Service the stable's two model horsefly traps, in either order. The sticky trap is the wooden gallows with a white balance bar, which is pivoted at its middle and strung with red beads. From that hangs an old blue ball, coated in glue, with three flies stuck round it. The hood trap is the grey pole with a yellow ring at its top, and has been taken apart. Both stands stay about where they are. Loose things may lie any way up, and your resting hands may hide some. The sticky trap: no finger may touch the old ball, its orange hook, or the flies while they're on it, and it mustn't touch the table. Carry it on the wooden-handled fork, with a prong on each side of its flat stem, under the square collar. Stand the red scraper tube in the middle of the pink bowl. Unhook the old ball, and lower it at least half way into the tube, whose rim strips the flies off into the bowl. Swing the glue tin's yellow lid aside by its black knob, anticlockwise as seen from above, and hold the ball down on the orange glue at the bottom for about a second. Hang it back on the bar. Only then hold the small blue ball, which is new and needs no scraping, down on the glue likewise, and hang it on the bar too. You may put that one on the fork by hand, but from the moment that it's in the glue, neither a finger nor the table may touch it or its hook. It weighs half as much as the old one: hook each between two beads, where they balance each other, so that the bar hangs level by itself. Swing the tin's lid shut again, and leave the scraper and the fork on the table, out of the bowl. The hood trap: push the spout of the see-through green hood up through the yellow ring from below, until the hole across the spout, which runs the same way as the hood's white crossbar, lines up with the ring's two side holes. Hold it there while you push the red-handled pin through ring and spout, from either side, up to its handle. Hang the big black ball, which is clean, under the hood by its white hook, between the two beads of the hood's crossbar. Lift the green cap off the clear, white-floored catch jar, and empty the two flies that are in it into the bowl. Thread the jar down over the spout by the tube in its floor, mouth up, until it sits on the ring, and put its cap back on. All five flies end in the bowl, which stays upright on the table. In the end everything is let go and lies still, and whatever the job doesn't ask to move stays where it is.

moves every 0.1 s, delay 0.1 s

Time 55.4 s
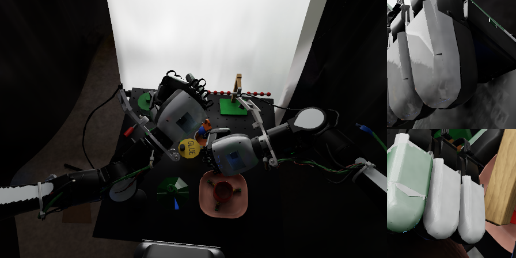C560 R519652328486595528590500544017 L490613345500547588584453525064

R500513499
R500512499
R499511500
R500511499
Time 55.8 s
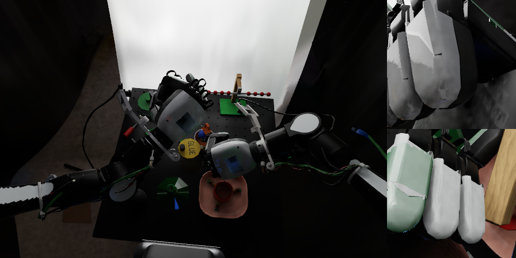C560 R519657328486595528590500544017 L490613345500547588584453525064

R500508499
R500507500
R500508500
R500506500
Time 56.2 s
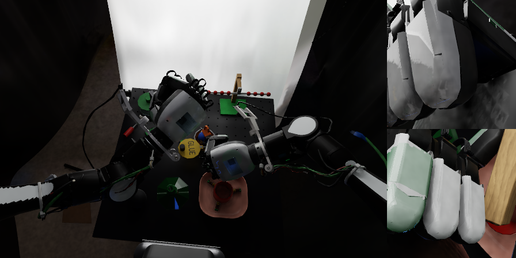C560 R519660328487595528590500544017 L490613345500547588584453525064

R500507499
R500507499
R500506499
R501503499
